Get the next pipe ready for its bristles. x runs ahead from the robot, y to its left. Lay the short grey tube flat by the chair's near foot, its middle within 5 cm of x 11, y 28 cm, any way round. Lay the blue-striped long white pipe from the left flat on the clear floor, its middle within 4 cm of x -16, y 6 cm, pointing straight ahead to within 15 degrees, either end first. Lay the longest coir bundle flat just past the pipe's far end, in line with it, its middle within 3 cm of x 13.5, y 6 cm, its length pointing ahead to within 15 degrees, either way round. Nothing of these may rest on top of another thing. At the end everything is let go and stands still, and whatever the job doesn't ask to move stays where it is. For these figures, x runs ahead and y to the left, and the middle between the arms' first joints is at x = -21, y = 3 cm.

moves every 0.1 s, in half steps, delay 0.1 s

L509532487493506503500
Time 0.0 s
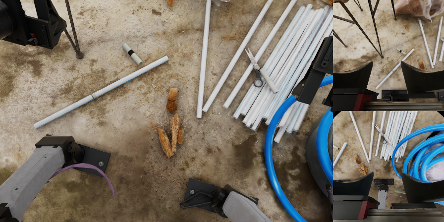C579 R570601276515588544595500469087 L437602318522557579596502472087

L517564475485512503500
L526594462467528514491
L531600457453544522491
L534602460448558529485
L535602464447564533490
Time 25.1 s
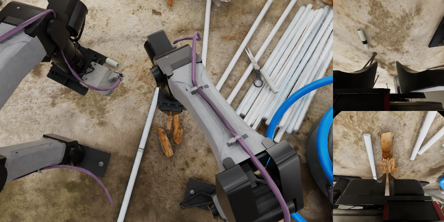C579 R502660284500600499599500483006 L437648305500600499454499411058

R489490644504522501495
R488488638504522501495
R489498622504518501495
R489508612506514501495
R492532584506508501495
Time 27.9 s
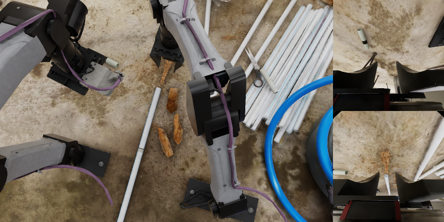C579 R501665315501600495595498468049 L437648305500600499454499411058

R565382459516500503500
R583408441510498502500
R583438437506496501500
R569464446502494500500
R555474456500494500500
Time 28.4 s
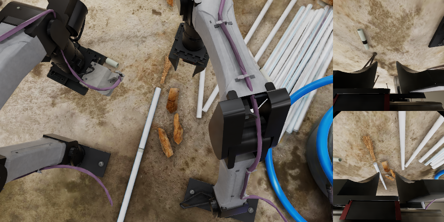C579 R516652305500600496594499466049 L437648305500600499454499411058

R530476473504492501500
R513472486508494502500
R501470494510494500500
R498470498510496500500
R498470498510496500500
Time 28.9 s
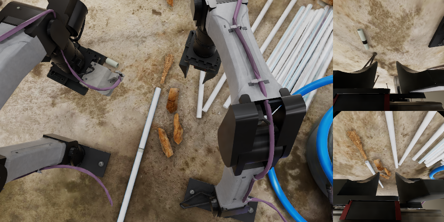C579 R520653302500600493594498467049 L437648305500600499454499411058

R498470498510496500500
R500474498510498500500
R500484498506498501500
R502496498
R502504498
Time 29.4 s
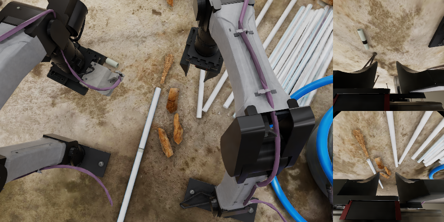C579 R520648302499600499595500468049 L437648305500600499454499411058

R500506498
R500504498
hold
hold
hold
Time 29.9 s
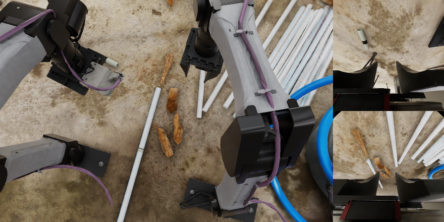C579 R520649302499600498595500469049 L437648305500600499454499411058

hold
hold
hold
hold
hold
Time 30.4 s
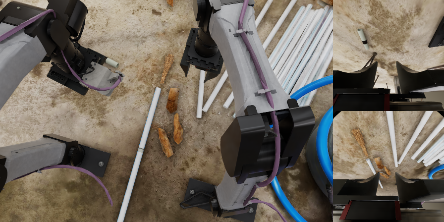C579 R520649302499600498595500469049 L437648305500600499454499411058

hold
hold
hold
hold
hold
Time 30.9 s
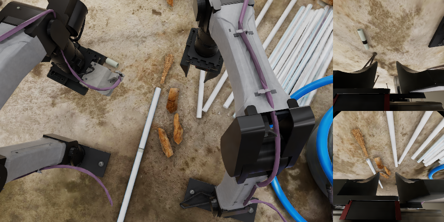C579 R520649302499600498595500469049 L437648305500600499454499411058

done
